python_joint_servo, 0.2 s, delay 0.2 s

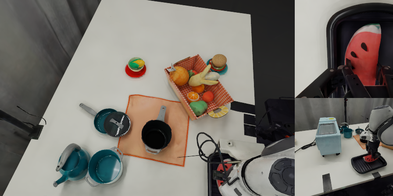R joints 3 20 4 -147 -21 165 -58, 429 62 42, 0 -7 -100, -100 7 0, 38. Camera 703 135 775, 3 -46 -89, -100 -6 0
arm.servo_j([0.045, 0.346, 0.072, -2.559, -0.374, 2.888, -1.021])
arm.gripper.move(0.038)

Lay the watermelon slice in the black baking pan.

arm.servo_j([0.047, 0.350, 0.070, -2.556, -0.374, 2.889, -1.020])
arm.gripper.move(0.007)
